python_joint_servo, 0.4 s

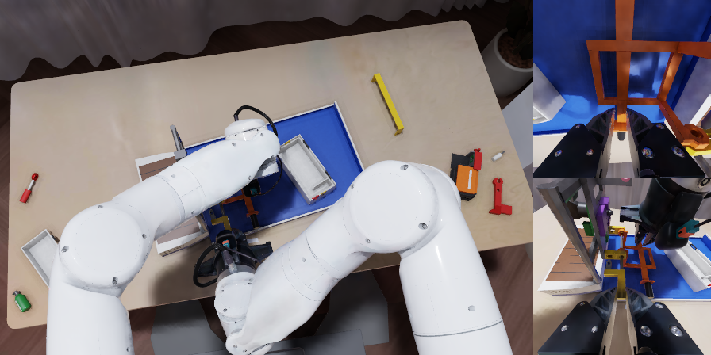R joints 6 -94 -43 -112 137 -39 -68, 357 64 90, 69 11 -71, 18 -98 2, 12. L joints 6 -85 30 -61 20 -14 -57, 539 35 44, 30 13 -95, -18 98 8, 14. Camera 172 15 999, 31 -4 -95, -14 -99 0
right.servo_j([0.099, -1.638, -0.750, -1.963, 2.391, -0.686, -1.194])
right.gripper.move(0.012)
left.servo_j([0.107, -1.477, 0.521, -1.056, 0.353, -0.237, -0.997])
left.gripper.move(0.014)

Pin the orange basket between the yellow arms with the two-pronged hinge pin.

right.servo_j([0.100, -1.634, -0.745, -1.956, 2.396, -0.679, -1.189])
right.gripper.move(0.000)
left.gripper.move(0.000)
